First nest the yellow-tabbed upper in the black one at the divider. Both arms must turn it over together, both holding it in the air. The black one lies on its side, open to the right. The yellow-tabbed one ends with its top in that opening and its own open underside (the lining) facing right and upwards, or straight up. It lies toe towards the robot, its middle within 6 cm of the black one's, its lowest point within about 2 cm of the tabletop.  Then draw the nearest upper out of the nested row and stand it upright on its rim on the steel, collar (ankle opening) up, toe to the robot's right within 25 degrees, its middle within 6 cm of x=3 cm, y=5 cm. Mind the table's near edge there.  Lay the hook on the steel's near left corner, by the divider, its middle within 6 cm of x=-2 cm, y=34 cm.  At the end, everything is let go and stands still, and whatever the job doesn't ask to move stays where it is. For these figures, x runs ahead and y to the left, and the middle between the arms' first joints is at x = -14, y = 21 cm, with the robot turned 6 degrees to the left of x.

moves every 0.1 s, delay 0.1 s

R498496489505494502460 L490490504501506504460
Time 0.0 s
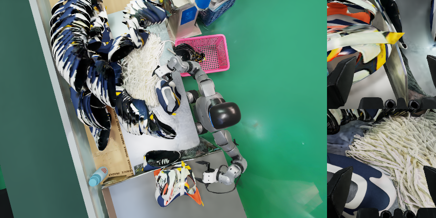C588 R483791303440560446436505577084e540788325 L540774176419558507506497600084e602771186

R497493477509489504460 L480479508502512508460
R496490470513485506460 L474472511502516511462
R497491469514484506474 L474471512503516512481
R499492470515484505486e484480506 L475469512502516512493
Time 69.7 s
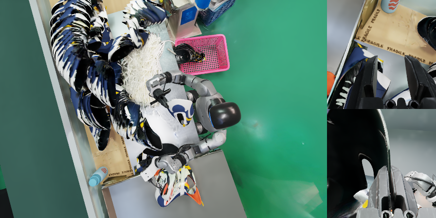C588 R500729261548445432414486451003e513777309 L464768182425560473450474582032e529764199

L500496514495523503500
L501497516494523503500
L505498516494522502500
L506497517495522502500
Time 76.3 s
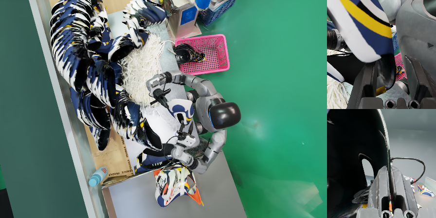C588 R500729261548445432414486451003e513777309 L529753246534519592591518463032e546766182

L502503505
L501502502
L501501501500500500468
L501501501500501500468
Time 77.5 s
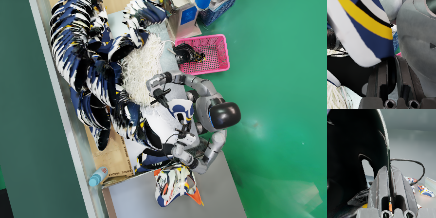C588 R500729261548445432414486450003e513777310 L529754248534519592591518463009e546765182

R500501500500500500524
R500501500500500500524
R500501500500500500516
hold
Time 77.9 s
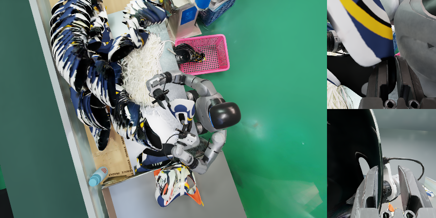C588 R500729261548445432414486451024e513777310 L530753248536519591590520461009e546765182

hold
hold
hold
R494500512501501500500
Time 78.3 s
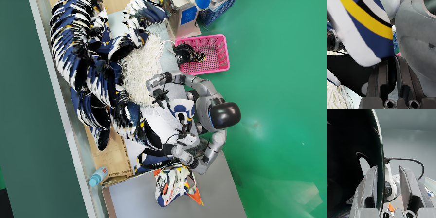C588 R500729261548445432414486451025e513777310 L529753248535519592590519462009e546765182

R488499523503503500500
R483503529506509500500
R483507528508512501500
R485511526510515501500 L500502501498500500492
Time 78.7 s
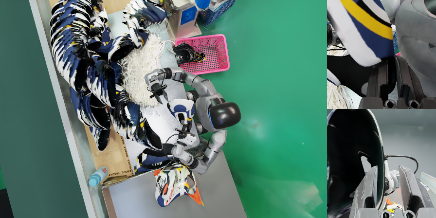C588 R496730268544449426411488455025e514774314 L529753248535519592590519462009e546765182

R485514524511517501500 L500503502497500500492
R485515524512518501500 L500507506492500501492
R485514524512518502500 L499511509488500502492
R485514525512519503500 L498516511484500502492
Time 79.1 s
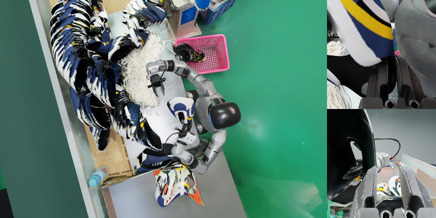C588 R491736276528461412404493473025e519771321 L530754249535524590590517460009e545763183

R485515525512519503500 L498519512482500502492
R486514525513519503500 L498520513481500502492
R486514525513519502500 L497520513481500503492
R486514525513519503500 L497520512481500503492
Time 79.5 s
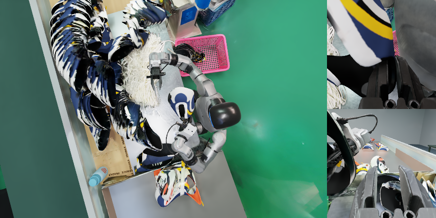C588 R485742284508477403400495494025e525768326 L530760254536543583589510456009e541758186

R485513525512519503500 L496520512481499503492
R485513525513519503500 L496520511481499502492
R484513526513519503500 L496520511481499502492
R485513526514518504500 L495520511481499503492
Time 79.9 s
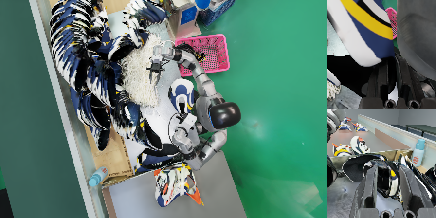C588 R480749292487493401401492514025e529766330 L530766258536561570588502453009e536752191

R486514525514518504500 L494520510481499504492
R489516523516514505500 L493522508481499504492
R492516520518511506500 L492525506480498504492
R495518518520507506500e508487504 L491528504480498505492
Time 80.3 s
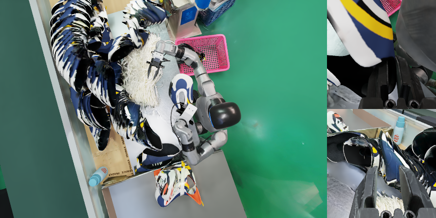C588 R476756300469509405406485529025e533764332 L530773262536577554587493452009e532747199

R498522516522505506500e508487504 L491529503479498505492
R499522515522503506500 L490529502479498506492
R499521514521502507500 L490529502479498506492
R499521515522503506500 L489529501479498506492
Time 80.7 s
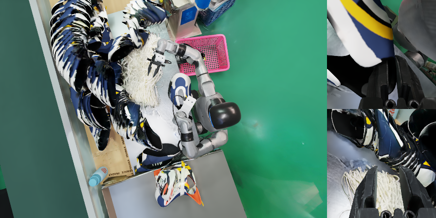C588 R476764305464531412408471528025e535761333 L529783264532589532587485454009e529744209

R499522516523503506500 L489529501479498506492
R499512510515502505500 L490518500487497505492
R498508509513501506500 L491516500488498505492
R498509509513502505500 L491516501489498505492
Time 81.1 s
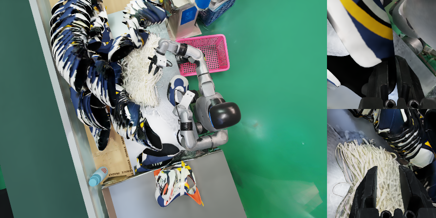C588 R476772309460548422410461522025e537760334 L528792264529595512588478458009e527743220

R499511510514502505500e507489502 L491517501488499505492
R499505506510501504500e505488501 L491510500492498504492
R498501504507500504500 L492508500493499504492
R497501503505501504500 L493508500494499504492
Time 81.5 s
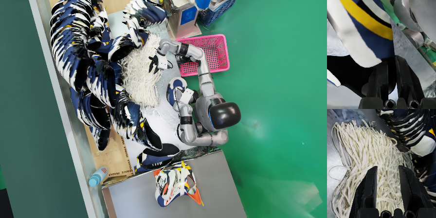C588 R476776312458557430412455517025e539758334 L527797265527596500589475461009e527743226

R498503505506501503500 L493508500494499504492
R498503505507501503500 L493507500494499503492e504497512
R498501505506501503500 L493506501494499503492e504496513
R498501505506502503500 L495506501495499502492
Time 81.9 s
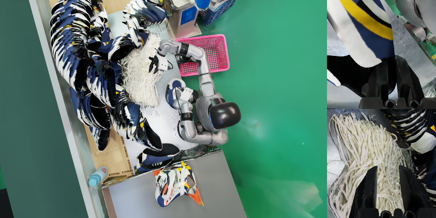C588 R476779313457561433413453514025e540757334 L526800265524597492589475463009e527743230

R498500505506501503500 L496507501496499502492
R498499504505501503500 L496505500497499502492
R498497503503501503500 L496503500
R498496502 L495501499
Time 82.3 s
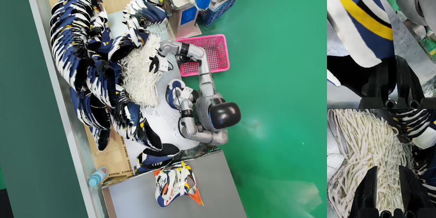C588 R476781314455564437414451511025e541757335 L526802265524596488589473464009e528743233

R498495502 L496500500
R498496502 L496500500
R498496502 L496500500
R498497502 L497500500
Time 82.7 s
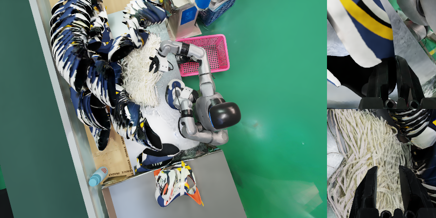C588 R476780314454564438414450511025e541757335 L526802265524596488590474464009e528744234

R499498501 L497500500
L497500500
hold
hold
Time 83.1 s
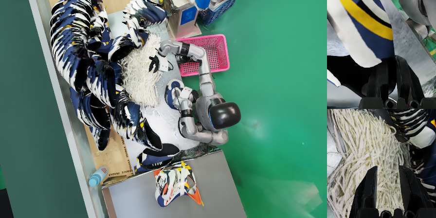C588 R475780314454564438415449511025e541756335 L525802265523597488590475465009e528744234

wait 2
L500502500
L500505500500501499492
L500507501
L500507501
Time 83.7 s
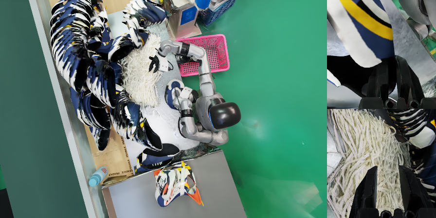C588 R475780314454564438415449511025e541756335 L525803265523597487590474464009e528744234

L500507501
L500507500499500500492
L500508500
L500506500
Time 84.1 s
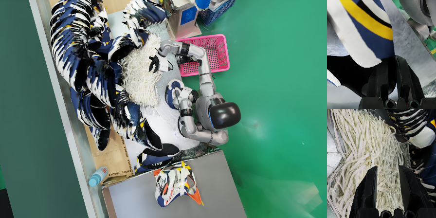C588 R475780314454564438415449511025e541756335 L525805265523596486589474464009e528746235

L500506500
L500507500
L500507500
L500507500
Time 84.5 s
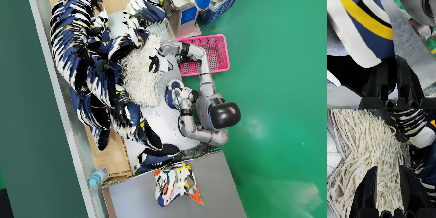C588 R475779314454564438415449512025e541756335 L525807266523596486589474464009e527747235

L500507500
L500506500
L500506500
L500507500
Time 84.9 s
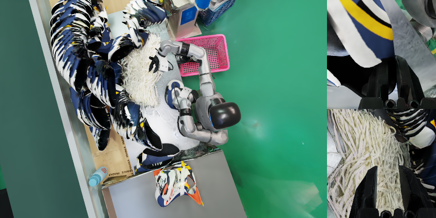C588 R475779314454564438415449512025e541756335 L525809266523596486589474464009e527748235

L501506500
L501507500
L500500500
hold
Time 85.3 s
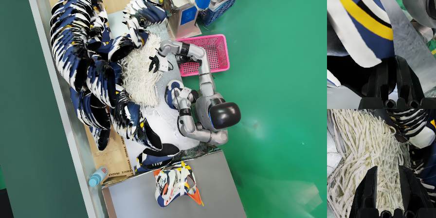C588 R475779314454564438415449512025e541756335 L525810266523596486590474464009e527749236

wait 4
L500499500496498503492
L500497500492496506492
L499497500493496505522
L500499500497496502522
L500500499499498500516
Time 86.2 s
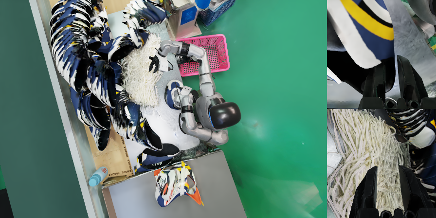C588 R475779314454564438415449512025e541756335 L525809266518596481592476467021e529748239

hold
hold
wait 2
L499490503
L497479506
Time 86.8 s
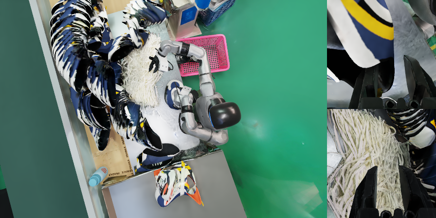C588 R475779314454564438415449512025e541756335 L525809266518596480592476469030e529747239

L496473508501499500500
L497472509
R500500498499499500500 L494474502503495498500
R500500496 L490475496505492498500
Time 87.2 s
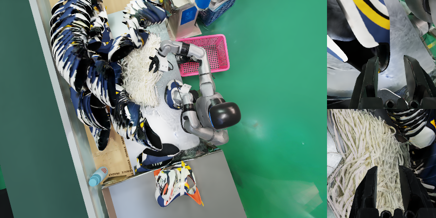C588 R475779314454563438415449512025e541756335 L524800268519596480592475470030e531742240

R500500492498497499500 L488478485507487498500
R500500490498497499500 L488480479508484497500e499483471
R500500488497496499500 L490482475508481495500e500485467
R501501488497496499500 L490485474508481495500
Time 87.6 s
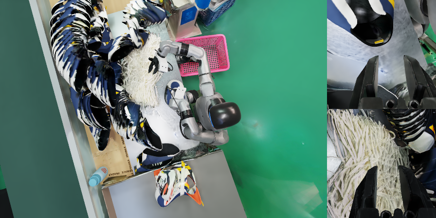C588 R475779312455562436415449511025e540756334 L519792262523597492596475485030e531737232

R501499484496495500500 L489487473509481496500
R502500481496494499500 L489489473509480497500
R501500477495493500500 L490491473509480499500
R500500476494493499500 L490491474509481499500
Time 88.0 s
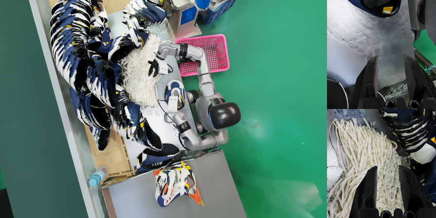C588 R475778306459559431414450508025e539757334 L514786252527596510596473506030e531735219

R501500474494492499500 L490491474509481500500
R501500473495492499500 L489491475509481501500
R502500471496491498500 L489491473509481502500
R502499469497490498500 L490491473510482503500
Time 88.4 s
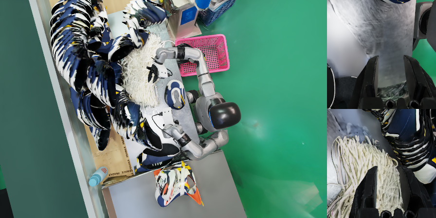C588 R475777297466554423414449503025e536758333 L510783242521594527592472527030e534735207

R503499467498490498500 L490491473510482505500
R504500466499489498500 L491491474510482506500
R504500465500489498500 L491490474509483506500
R503500465501488498500 L491489474509483507500
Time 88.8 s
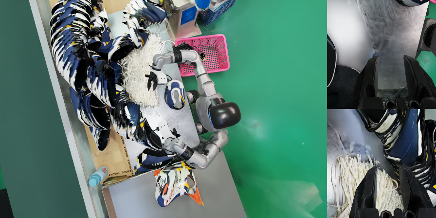C588 R476774285476551417414449494025e531760331 L506780230507591541584473547030e541736195

R504502466503489498500 L490488473508483509500
R504502466505489499500 L491488472508483510500
R505502465506489500500 L492487471507484510500
R505501464506489501500 L492487471507484511500
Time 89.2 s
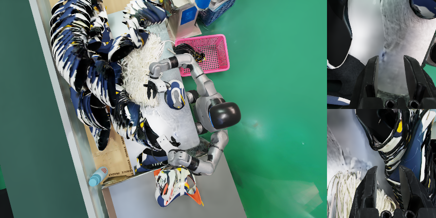C588 R477773273487552416416449482025e524762327 L503776218486586549574476563030e549739187

R505502465507490501500 L492486470506484512500
R505502465508490502500 L492485470505484513500
R505502465509491504500 L493484470503485513500
R505503465510491505500 L493484469502485514500
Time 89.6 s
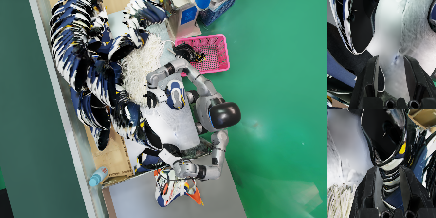C588 R478772260496557418420449469025e516762320 L501771206463579548560481577030e558741182

R505504464510492506500 L494484467502484514500
R505504464510492506500 L494484467502484515500
R504505465511494507500 L495483467500484515500
R502505465512495509500 L495482466499484515500
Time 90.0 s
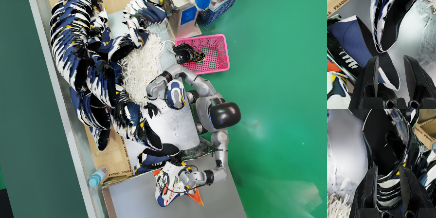C588 R480772247501564424427448456025e510760312 L500767192441571539544488589030e566743179

R501506466512496511500 L497482467498485515500
R500506465512497512500 L497482466498485514500
R499508466512499513500 L498483471498486513500
R498509465513500515500 L497485476498489511500
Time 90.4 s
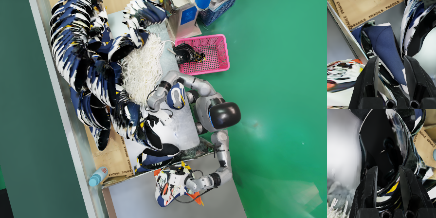C588 R482774235497574432435447445025e506758302 L500761178424561523525495597030e573746178

R496511468512502516500 L498490486498493507500
R495511472511502516500 L497493494498497504500
R494509477509503514500 L498495499499499503500
R495503486506502510500 L498496501
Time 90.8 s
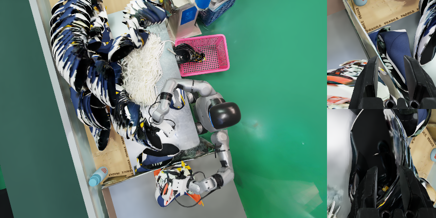C588 R482779224485581443443446438025e504756291 L500759172418556514516499599030e575746178

R495502488504501509500 L498496502
R496501487504501509500 L498498503
R497500485504500510500 L498498503
R497499488503501509500 L498498503
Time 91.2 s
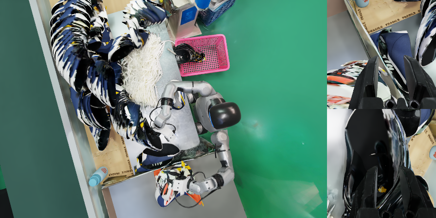C588 R481782220478582448446445436025e503755286 L500759172417555513515499599030e575747178

R497498490503500508500 L498498503
R498497490503500508500 L499499503
R498497490502500508500 L499500502
R498497491502500507500
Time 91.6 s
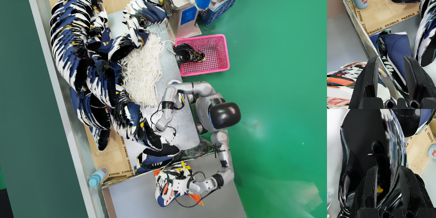C588 R481783217474583451448445435025e504755282 L499758173417554514516499599030e575747178

R498496491502500507500
R498495492501499506500
R498494494501499505500
R499493496500499505500
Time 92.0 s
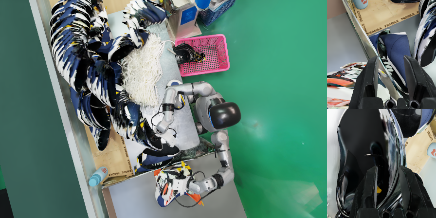C588 R481784216471583453449445434025e504755280 L499758173417554514517500599030e575747178

R500494496500499504500
R500494496500498504500
R500494496500498504500
R500495496500498503500
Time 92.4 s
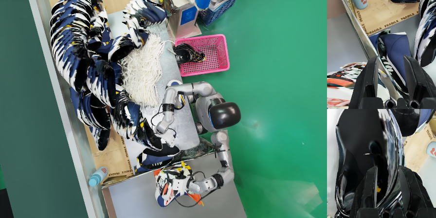C588 R480784215469583453450444434025e504754280 L499758173417554514517500599030e575747178

R500497498
R500498499
hold
hold
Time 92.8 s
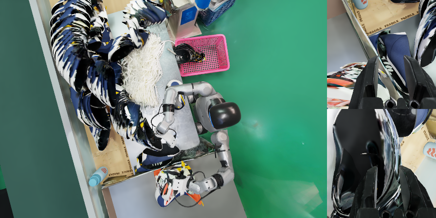C588 R480783215468582452452443434025e504754280 L499758173417554514517500599030e575747178

hold
hold
R499502499500500500515
R498504498500501500515
R496506498500501500508
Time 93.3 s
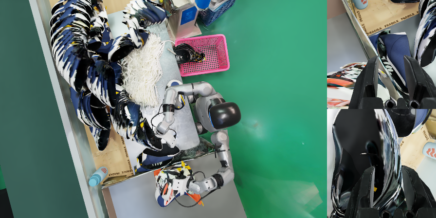C588 R480783215468582452452443434035e504754279 L499758173417554514517500599030e575747178

R496507498
R495507499
R496508499
R497507499
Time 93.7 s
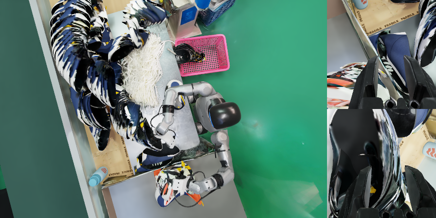C588 R479784214468582452452442434039e504755278 L499758173417554514517500599030e575747178

R498507499
R497507499
R497508499
R496508498
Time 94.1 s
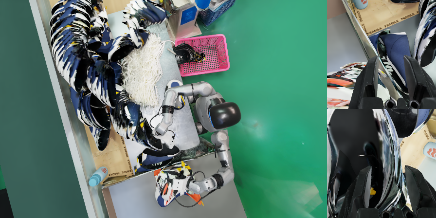C588 R478786213468582452452442434039e505755278 L499758173417554514517500599030e575747178

R496509498
R496509498
R498507499
R498506500
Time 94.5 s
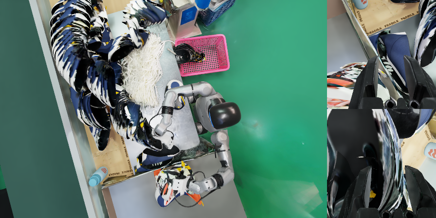C588 R477788212468582452452442434039e505756277 L499758173417554514517500599030e575747178

R497507499
R497508498
R497509498
R497509499
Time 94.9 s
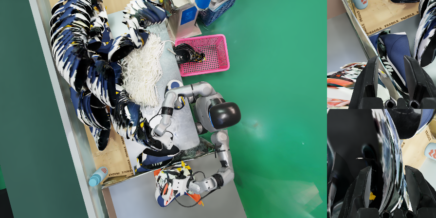C588 R476789211468582452452442434039e505757276 L499758173417554514517500599030e575747178

R496509499
R497507499
R497507499
R497507500
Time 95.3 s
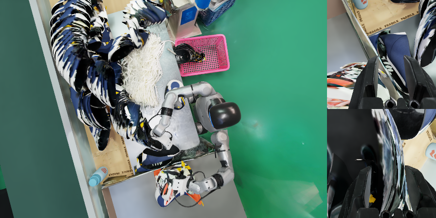C588 R475791211468582452452442434039e505758275 L499758173417554514517500599030e575747178

R497508500
R497507499
R497508499
R496508499
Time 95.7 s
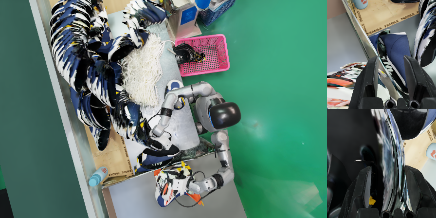C588 R473792210468582452452442434039e505759274 L499758173417554514517500599030e575747178

R496508499
R497508499
R498506500
R500505501
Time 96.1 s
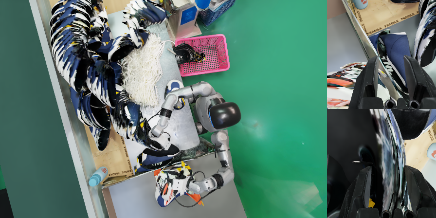C588 R472794210467582452452442434039e506759273 L499758173417554514517500599030e575747178

R501504501
R501503501
R501502501
R501503501
R501502500
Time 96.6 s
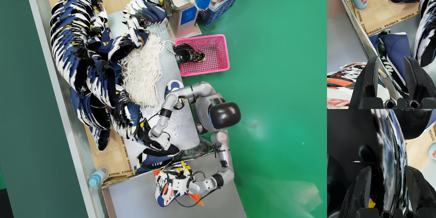C588 R472795210468582452452443434039e506760273 L499758173417554514517500599030e575747178

hold
R500501500500500500460
R500501500500500500460
R501502502501500499475
